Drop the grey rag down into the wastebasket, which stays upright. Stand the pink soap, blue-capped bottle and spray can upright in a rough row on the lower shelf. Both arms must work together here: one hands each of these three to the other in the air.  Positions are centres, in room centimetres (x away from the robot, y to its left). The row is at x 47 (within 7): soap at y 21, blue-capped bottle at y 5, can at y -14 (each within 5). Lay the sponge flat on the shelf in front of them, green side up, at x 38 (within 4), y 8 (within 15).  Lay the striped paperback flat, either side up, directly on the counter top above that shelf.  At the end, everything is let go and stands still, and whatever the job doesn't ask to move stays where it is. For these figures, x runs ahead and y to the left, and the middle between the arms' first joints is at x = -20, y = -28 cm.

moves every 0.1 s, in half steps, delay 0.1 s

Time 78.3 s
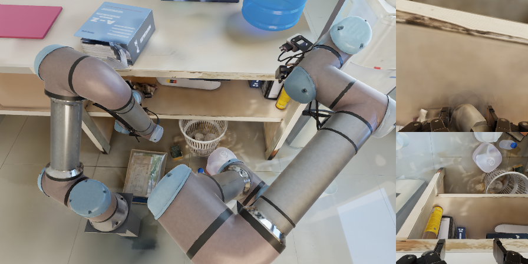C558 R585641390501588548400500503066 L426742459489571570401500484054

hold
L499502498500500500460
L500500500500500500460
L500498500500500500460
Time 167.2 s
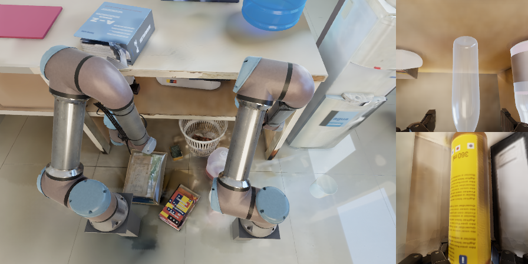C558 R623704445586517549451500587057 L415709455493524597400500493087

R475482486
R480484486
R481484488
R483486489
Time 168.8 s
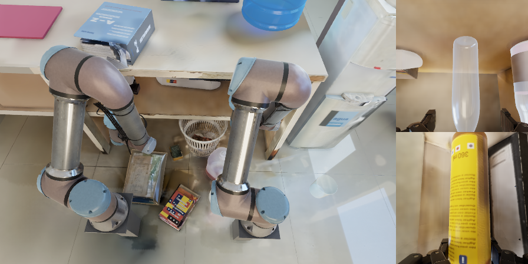C558 R615700441586517549451500587057 L415709455493524597400500493087

R494492496
R494492496
R494492496
R494492496
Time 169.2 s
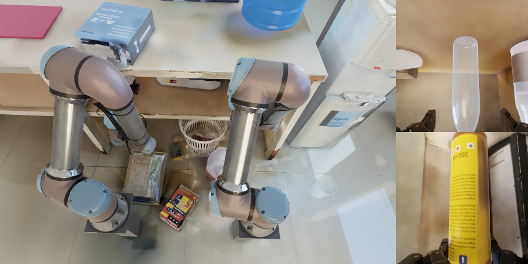C558 R614699441586517549451500587057 L415709455493524597400500493087

R493492494
R496494495
R496494495
R499496496
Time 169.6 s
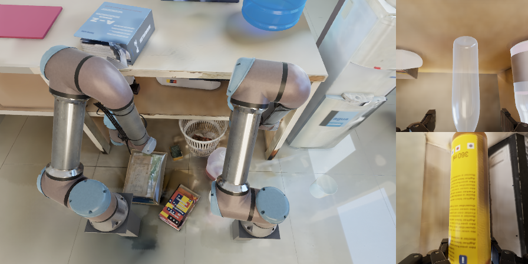C558 R614699440586517549451500587057 L415709455493524597400500493087

R499496498
R499496498
R501496497
R502496499
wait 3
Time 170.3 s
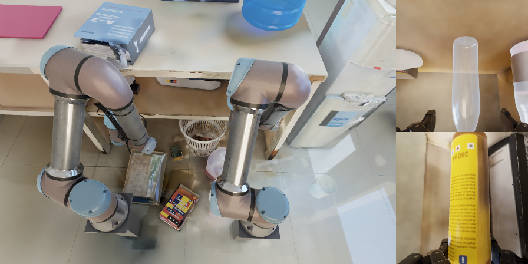C558 R614698440586517549451500587057 L415709455493524597400500493087

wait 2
R498502501498498501490
R488504502499490503490
R472506506497478503490
R452510507497462503490
R429510505495448504490
R406508501497438503490
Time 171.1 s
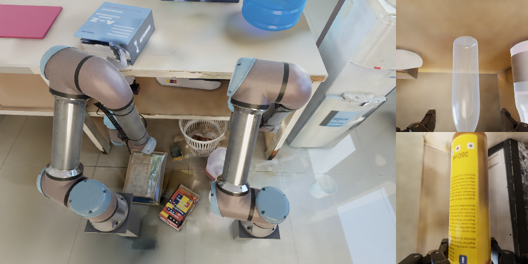C558 R611699440582519555444500583057 L415709455493524597400500493087

R386502493497430503490
R370496484498426501490
R363490477498428501490
R365484469499432498490
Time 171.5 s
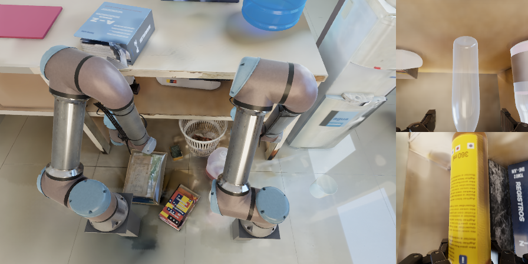C558 R599700440563521575424501565057 L415709455493524597400500493087

R379482468501442497490
R404484472501456497490
R435490480501470497490
R461494487501482497490
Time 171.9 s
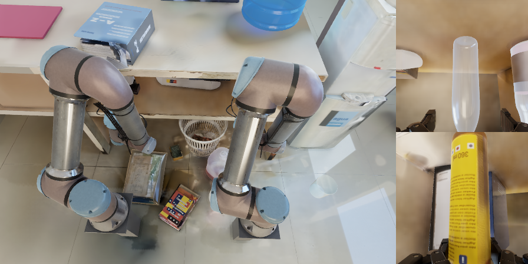C558 R584698437543520588410501544057 L415709455493524597400500493087

R480496492499490498490
R490498495
R495498498
hold
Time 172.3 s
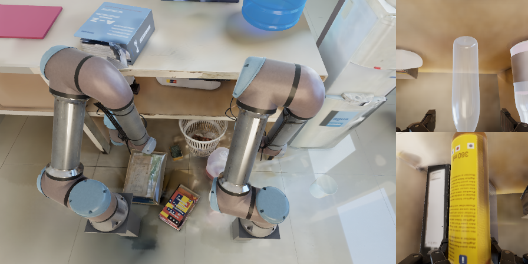C558 R581697436538520590408502539057 L415709455493524597400500493087

hold
hold
R493502503500498500490
R473502508501488502490
R443502513501474502490
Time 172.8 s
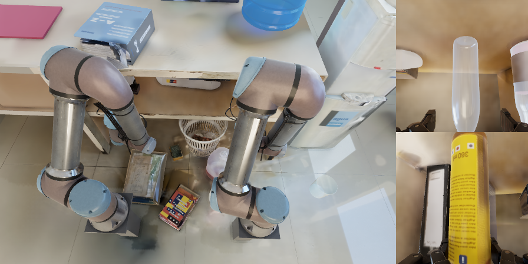C558 R581697436538520590407502538057 L415709455493524597400500493087

R406502516499458503490
R369500515499444503490
R338496507498432501490
R314490495501422502490
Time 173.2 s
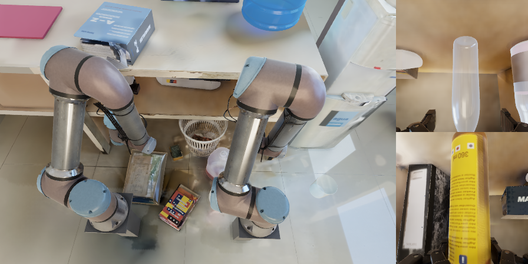C558 R571697437523521595403501523057 L415709455493524597400500493087

R300486479503416501490
R298482462503414503490
R306478449505418502490
R326476441505424502490
